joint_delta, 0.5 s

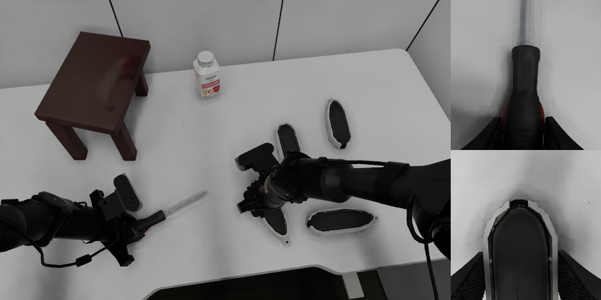R joints 39 112 -57 -12 28 30, 300 -85 23, 24 8 -97, 33 -95 1, 50. L joints -7 99 -34 -57 25 110, 265 193 19, 17 -39 -90, -90 -43 1, 32. Camera 29 29 693, 52 -6 -86, -11 -99 0

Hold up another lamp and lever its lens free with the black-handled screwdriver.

R496499509503488500486 L497499507492492514486
